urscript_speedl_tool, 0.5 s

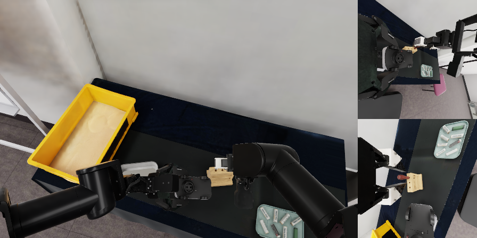R 200 934 383, 5 93 37, -100 4 4, 52. L 35 866 268, 72 68 16, -1 25 -97, 76. Camera 1058, 0 84 53, 100 0 0

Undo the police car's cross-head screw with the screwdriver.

speedl(in_tool([-0.017, -0.002, -0.044, 0.00, 0.00, 0.00]), a=5) # right
rq_move(95) # right
speedl(in_tool([0.000, 0.000, 0.000, 0.00, 0.00, 0.00]), a=5) # left
rq_move(145) # left
